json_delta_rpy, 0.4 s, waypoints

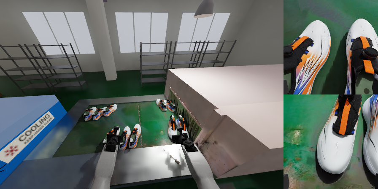R 590 -266 177, 78 -3 -63, 4 -99 10, 89. L 599 306 184, 78 12 -61, 1 -98 -18, 89. Base. Camera 149 61 928, 84 0 -54, -1 -100 -2

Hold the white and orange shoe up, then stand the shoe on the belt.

{"right": {"position": {"x": -29.5, "y": 21.1, "z": -12.5}, "rotation": {"roll": 1.6, "pitch": 2.2, "yaw": 10.4}, "grip": 0.56}, "left": {"position": {"x": 4.5, "y": -36.8, "z": -1.1}, "rotation": {"roll": -2.1, "pitch": 2.3, "yaw": -2.8}}, "base": {"forward": 0.1, "left": 0.0, "turn_left": 0.1}}
